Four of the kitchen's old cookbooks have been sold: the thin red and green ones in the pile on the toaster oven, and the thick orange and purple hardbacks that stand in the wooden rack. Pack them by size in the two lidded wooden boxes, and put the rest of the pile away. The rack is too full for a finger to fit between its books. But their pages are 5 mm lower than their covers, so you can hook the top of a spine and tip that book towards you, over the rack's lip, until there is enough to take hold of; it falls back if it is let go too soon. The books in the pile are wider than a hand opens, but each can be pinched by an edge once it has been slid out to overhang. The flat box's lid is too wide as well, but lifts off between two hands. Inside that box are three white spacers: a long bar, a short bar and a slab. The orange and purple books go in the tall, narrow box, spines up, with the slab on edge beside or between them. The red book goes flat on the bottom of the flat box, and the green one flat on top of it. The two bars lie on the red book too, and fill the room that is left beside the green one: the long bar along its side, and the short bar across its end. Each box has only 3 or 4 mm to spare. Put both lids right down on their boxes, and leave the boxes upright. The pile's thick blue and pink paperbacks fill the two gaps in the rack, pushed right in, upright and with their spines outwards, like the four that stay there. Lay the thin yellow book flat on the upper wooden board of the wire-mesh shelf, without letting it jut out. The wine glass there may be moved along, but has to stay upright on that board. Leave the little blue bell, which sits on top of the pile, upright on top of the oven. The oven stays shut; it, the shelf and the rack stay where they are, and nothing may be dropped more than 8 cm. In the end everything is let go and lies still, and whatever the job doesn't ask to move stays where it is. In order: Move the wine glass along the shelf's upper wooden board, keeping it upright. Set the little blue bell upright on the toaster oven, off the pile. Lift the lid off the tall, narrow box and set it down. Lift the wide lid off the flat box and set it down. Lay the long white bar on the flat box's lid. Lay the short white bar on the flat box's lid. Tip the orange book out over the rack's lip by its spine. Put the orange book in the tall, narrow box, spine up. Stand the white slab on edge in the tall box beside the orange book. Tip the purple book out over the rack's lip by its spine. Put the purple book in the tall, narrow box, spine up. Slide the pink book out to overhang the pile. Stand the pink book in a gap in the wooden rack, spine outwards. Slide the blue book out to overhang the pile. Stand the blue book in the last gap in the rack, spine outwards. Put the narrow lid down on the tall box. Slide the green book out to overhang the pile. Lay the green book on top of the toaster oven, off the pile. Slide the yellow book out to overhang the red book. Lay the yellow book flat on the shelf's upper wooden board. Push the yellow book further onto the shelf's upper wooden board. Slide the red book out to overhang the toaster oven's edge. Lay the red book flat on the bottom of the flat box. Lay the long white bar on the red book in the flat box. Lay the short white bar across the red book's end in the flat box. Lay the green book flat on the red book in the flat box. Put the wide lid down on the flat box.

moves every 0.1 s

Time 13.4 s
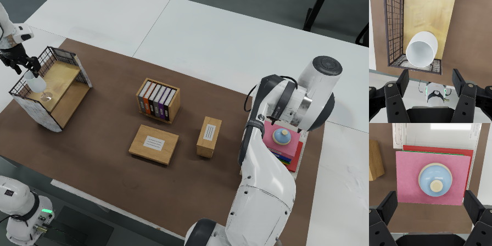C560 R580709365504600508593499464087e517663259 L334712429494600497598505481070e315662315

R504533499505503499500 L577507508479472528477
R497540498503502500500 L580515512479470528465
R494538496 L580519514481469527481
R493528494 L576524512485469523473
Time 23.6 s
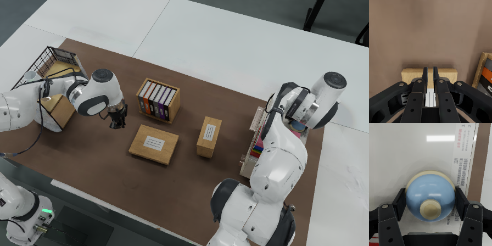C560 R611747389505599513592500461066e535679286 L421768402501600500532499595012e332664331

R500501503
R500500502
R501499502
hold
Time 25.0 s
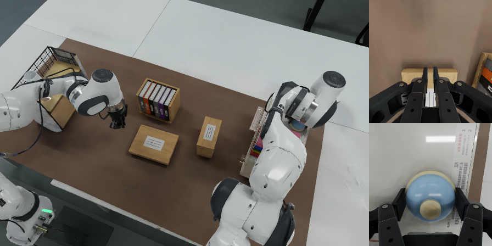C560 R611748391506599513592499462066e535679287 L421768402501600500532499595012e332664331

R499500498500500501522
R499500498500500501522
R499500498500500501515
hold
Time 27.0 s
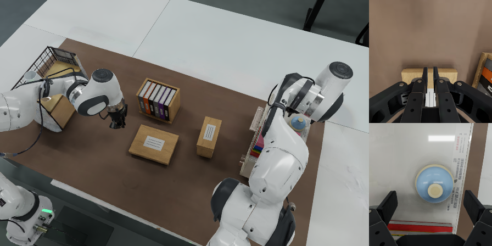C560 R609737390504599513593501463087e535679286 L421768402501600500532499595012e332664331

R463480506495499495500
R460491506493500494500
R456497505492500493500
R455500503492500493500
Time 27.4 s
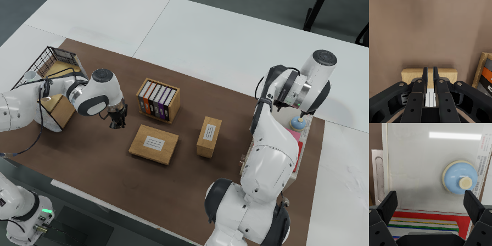C560 R596731394505600508594498467087e530678287 L421768402501600500532499595012e332664331

R455500501492500492500
R468501497494501493500
R468502495494501494500
R466503495494501494500
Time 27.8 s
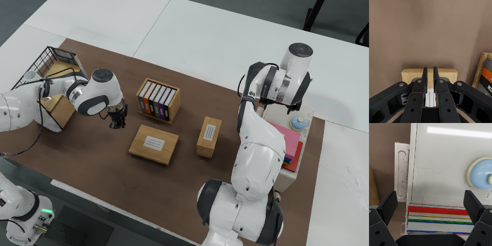C560 R584731396508600503595493470087e526677287 L421768402501600500532499595012e332664331

R461504495494501494500
R456508496494501494500
R454511496495501494500
R457512495495501495500
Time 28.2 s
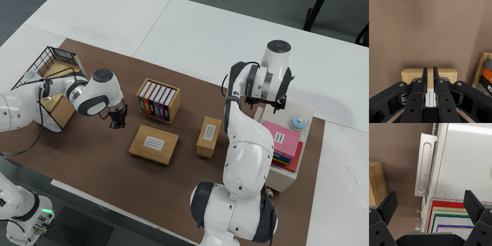C560 R570733398510599499595490472087e522675287 L421768402501600500532499595012e332664331

R459516493496502495500
R461519492497502496500
R463521491498502496500
R465524491500502497500
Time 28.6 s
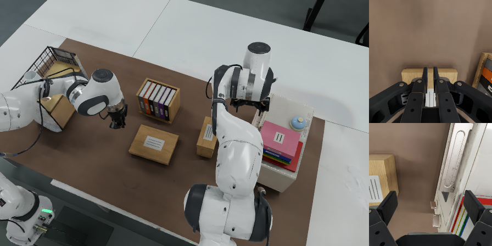C560 R556738397509599495596490473087e518674286 L421768402501600500532499595012e332664331

R466527492501502497500
R466529492502502498500
R466532491502502499500
R465533491503502500500
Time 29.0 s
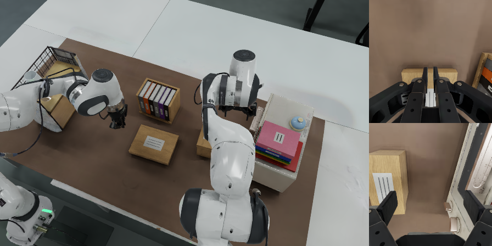C560 R547746397508600495596491474087e516673284 L421768402501600500532499595012e332664331

R464534491503503501500
R473525492503503501500
R473524492503503501500
R471525493504503502500
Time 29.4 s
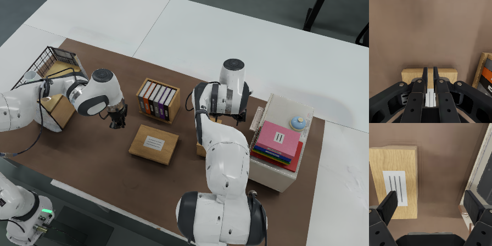C560 R537755396505600495596494474087e514671282 L421768402501600500532499595012e332664331

R468527493504503502500
R473523493504503501500
R476521493503503501500
R479517494503503501500
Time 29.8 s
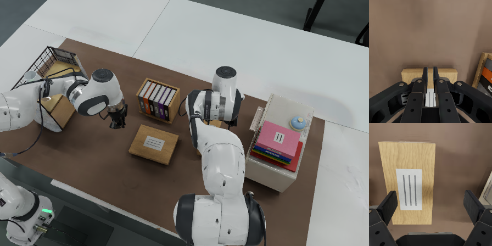C560 R529762395502600496596497474087e513671281 L421768402501600500532499595012e332664331

R481515495503504501500
R483513495503504500500
R486511496503503500500
R488509496503503500500
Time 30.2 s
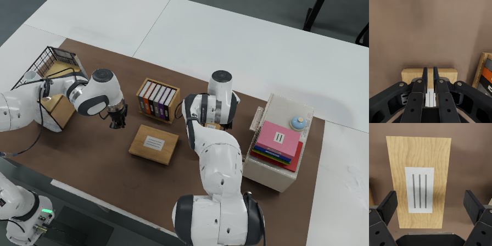C560 R525766394500600497596499473087e512671281 L421768402501600500532499595012e332664331

R489508496503503500500
R490507496503503500500
R490507496503503500500
R490507496503503500500
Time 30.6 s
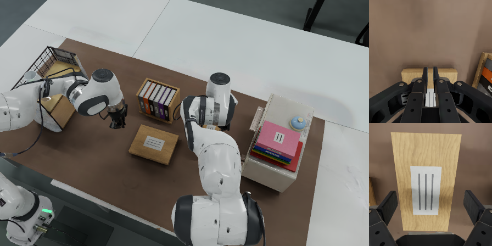C560 R522768394499600497596500473087e512670281 L421768402501600500532499595012e332664331

R492505497503503499500
R495503497503503499500
R496501497503503499500
R497500497503503499500
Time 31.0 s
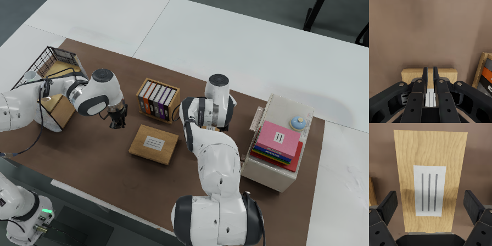C560 R521769394499600498596500473087e511670281 L421768402501600500532499595012e332664331

R498500497502503499500
R498500497502503499500
R498500497502502499500
R499500498
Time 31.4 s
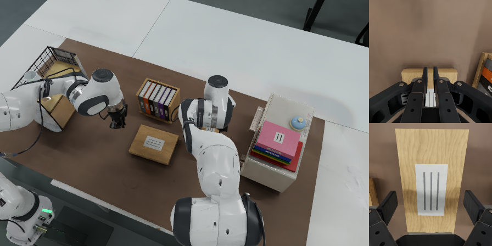C560 R520769393499600499596501471087e511670280 L421768402501600500532499595012e332664331

hold
R502500499
R502500501
R502501501
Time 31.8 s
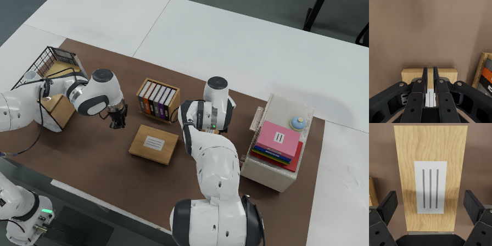C560 R520769393500600500596500471087e511669278 L421768402501600500532499595012e332664331

R501501502
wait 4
R500507502
R501511502
R501515502
R501514502
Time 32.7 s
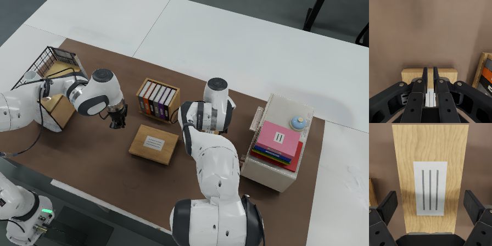C560 R520771393500600500596501471087e511669279 L421768402501600500532499595012e332664331

R501514503
R501514503
R501514503
R501515503
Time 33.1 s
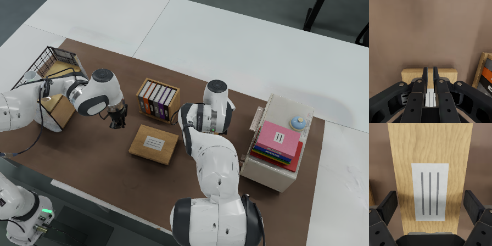C560 R520774393500600500596501471087e511670279 L421768402501600500532499595012e332664331

R501515503
R501512503
R501509503
R501506503
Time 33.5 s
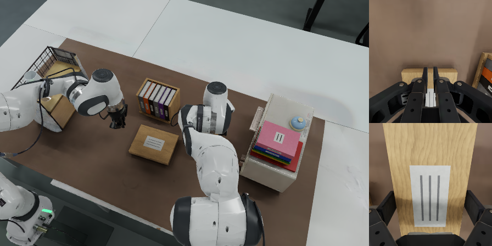C560 R520776393500600500596501471087e511670280 L421768402501600500532499595012e332664331

R501505503
R501504503
R501503503
R501501503
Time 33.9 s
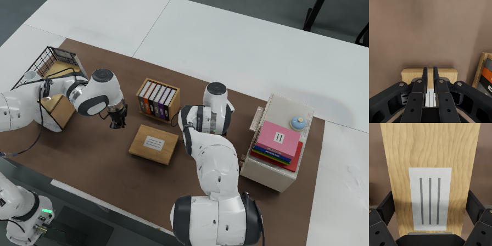C560 R520777393499600500596500471087e511670281 L421768402501600500532499595012e332664331

R501500503
R501498503
R501498502
R501499501
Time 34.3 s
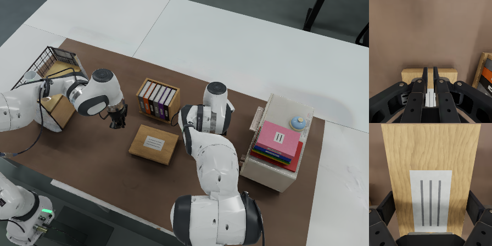C560 R521777393500600500596501471087e511671281 L421768402501600500532499595012e332664331

hold
hold
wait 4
R500499499499500500460
R500499499499500500460
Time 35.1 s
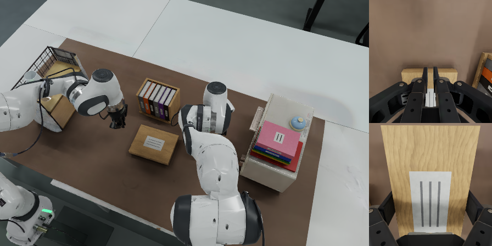C560 R521777394500600500596500471082e511671281 L421768402501600500532499595012e332664331

R500499499500500500460
R500500499500500500460
R500500500500500500460
R500500500500500500460
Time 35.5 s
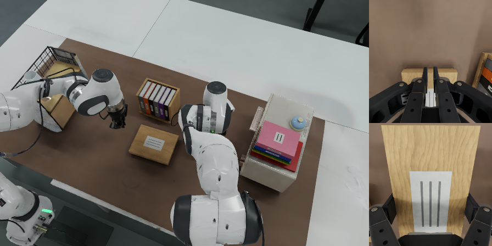C560 R521777393500600500596500471080e511671281 L421768402501600500532499595012e332664331

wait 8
R500486499
R499472499
R496464491501501499490
R492460481
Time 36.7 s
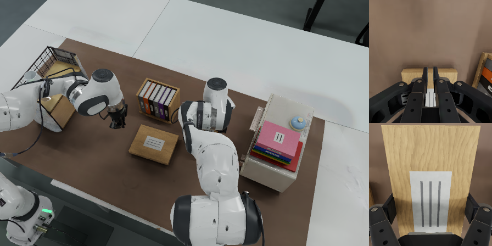C560 R521773394500600499596500471080e511671281 L421768402501600500532499595012e332664331

R486466466503503498490
R481473454504504497490
R479482448504504497490
R478487443505504497490
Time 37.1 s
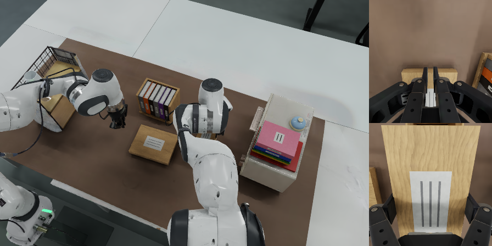C560 R516764386502600501595498470080e509666270 L421768402501600500532499595012e332664331

R478489443506504497490
R479491443507504497490
R479491443508504497490
R479491443508505497490
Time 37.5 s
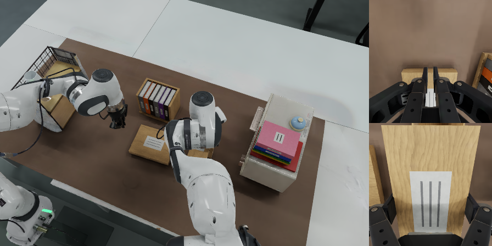C560 R510762373505600504594496467080e507662256 L421768402501600500532499595012e332664331

R479492444508505497490
R479497445507504497490
R478502445507503498490
R483504456506503498490
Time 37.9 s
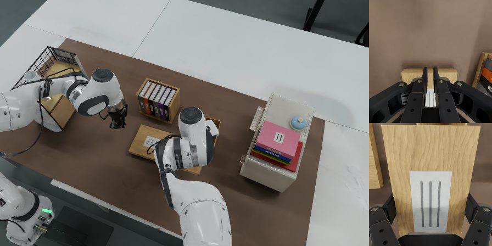C560 R504761360508599506593495465080e505661242 L421768402501600500532499595012e332664331

R484514460505502500490
R484523464504501501490
R487520473503501501490
R487528478502501503490
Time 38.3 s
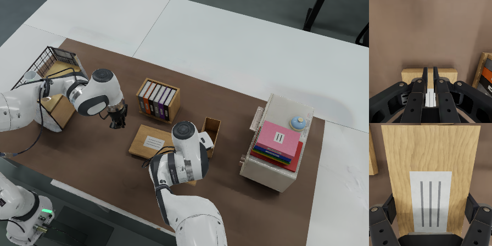C560 R500767351509599507594493466080e505661235 L421768402501600500532499595012e332664331

R486533483501500504490
R487534486500500505490
R485541490499499506490
R484546494497499507490
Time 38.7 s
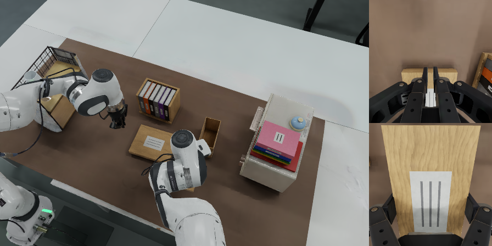C560 R498776348508600505594494467080e505661237 L421768402501600500532499595012e332664331

R484548497497498507490
R487539499497499506490
R488535500498499506490
R489529500499499506490
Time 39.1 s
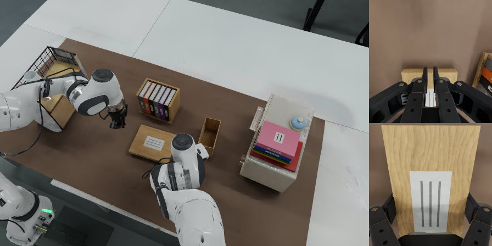C560 R496787347505600501595495469080e505661245 L421768402501600500532499595012e332664331

R489526499499499506490
R490523499499499505490
R492520498500500505490
R493514499500500504490
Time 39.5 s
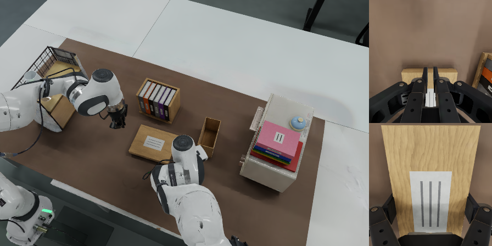C560 R494794347504600499596496471080e505661251 L421768402501600500532499595012e332664331

R494511499501500504490
R494510499501501504490
R494511499502501503490
R495512499502501503490
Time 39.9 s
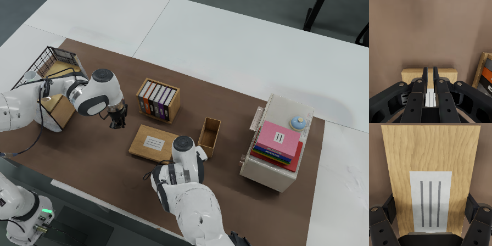C560 R494796348503600499596497471080e505662253 L421768402501600500532499595012e332664331

R495514498501501503490
R495512498501501503490
R496509498501501503490
R496506498502501503490
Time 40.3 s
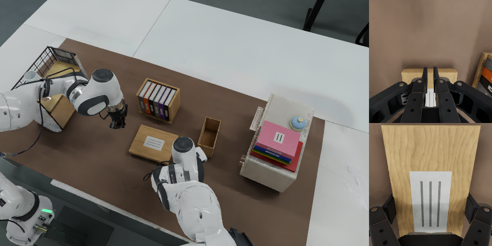C560 R494798348503600498596497471080e505662255 L421768402501600500532499595012e332664331

R496503498502501503490
R496502498502501503490
R496502498502501503490
R497502497
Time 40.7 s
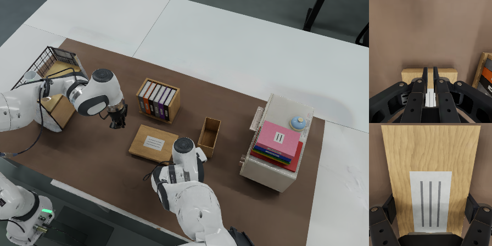C560 R493799348501600499596499471080e505662255 L421768402501600500532499595012e332664331

R499501497
R500500498
R500498499
R500498499
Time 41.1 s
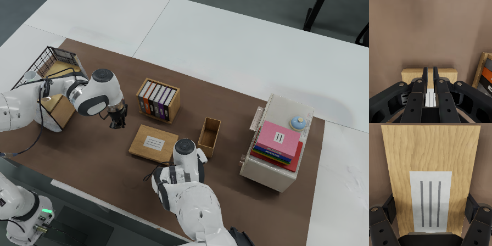C560 R493799347500600500596500470080e505662255 L421768402501600500532499595012e332664331

R500498498
R500498498
R500498498
R500498498
R500498498
R500498499
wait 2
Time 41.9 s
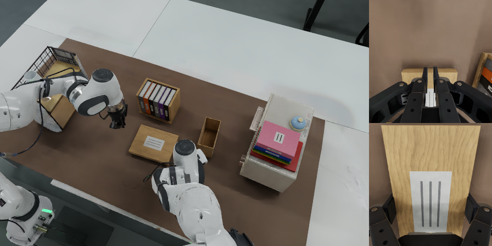C560 R493799347500600500596500470080e505662255 L421768402501600500532499595012e332664331

hold
hold
hold
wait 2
R500500500499500500514
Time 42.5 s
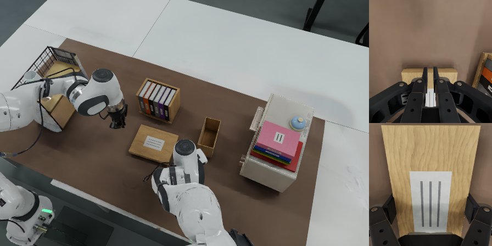C560 R493799347500600501596500470080e505662254 L421768402501600500532499595012e332664331

R500500500499500500508
R500500500499500500508
hold
hold
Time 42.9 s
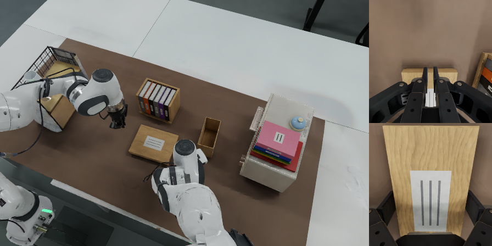C560 R493799347500600500596500470087e505662254 L421768402501600500532499595012e332664331

hold
hold
hold
hold
hold
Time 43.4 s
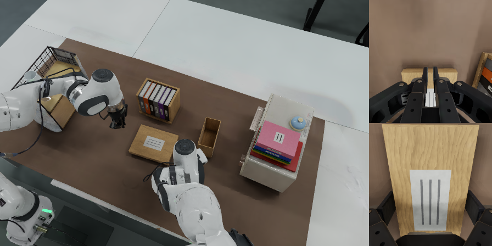C560 R493799347500600500596500470087e505662254 L421768402501600500532499595012e332664331

hold
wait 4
R500485501 L505515498
R500468501 L509530495
R499460506501492500488 L512539495
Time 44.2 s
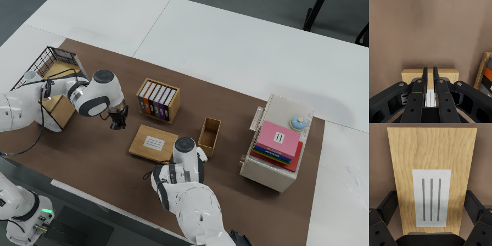C560 R493796348500600499596500471087e505662253 L422771401501600500533500595012e333664332

R498457510502485500488 L514543496
R496468517502474500466 L512537498
R494481523501466500477 L510528500
R492492529500460500460 L506518501502498501500
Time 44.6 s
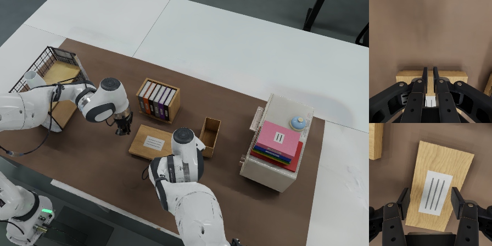C560 R491785352499600501600501498055e505661250 L425781400501600497532502595012e337666336

R492499533499457500474 L504511502503498501500
R492504537499456499466 L502506503504499501500
R493507540498456499479 L502504504504499500500
R494508540499455498482 L502503504504500500500
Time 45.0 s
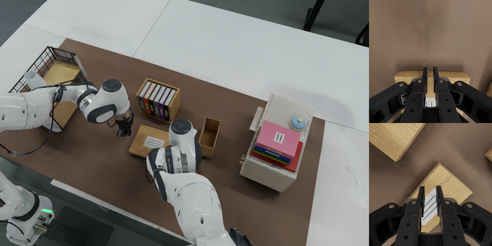C560 R488783361498600501591501543018e505662255 L426782399501600497532503595012e338666337

R495508540499455498494 L501503504504500500500
R496507540499455497494 L501503504504500501500
R496506539499455497500 L500504504504500501500
R498506536500460497500 L500504502503500501500
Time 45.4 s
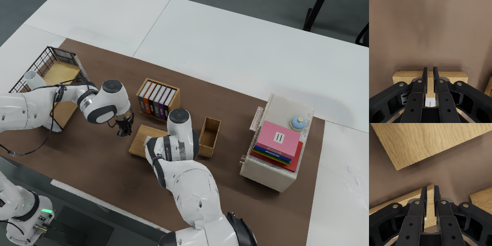C560 R486782371497600501562501579012e504664264 L426782400501600499532501595012e338666337

R499506532500466496500 L500504501
R500507525500474496500 L499503501
R501507520500480496500 L498501502
R502507515499486496500 L498500502
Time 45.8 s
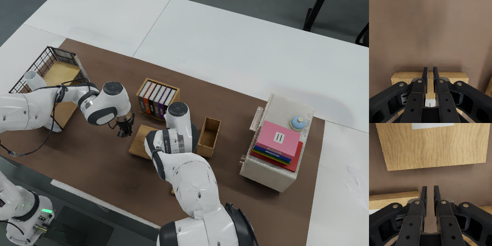C560 R485782377497600501539500592012e504665269 L426783400500600500532500595012e338666337

R502508511499490496500 L499499501
R503508508499494496500 L499499501
R503508507500496497500
R503508506500498497500
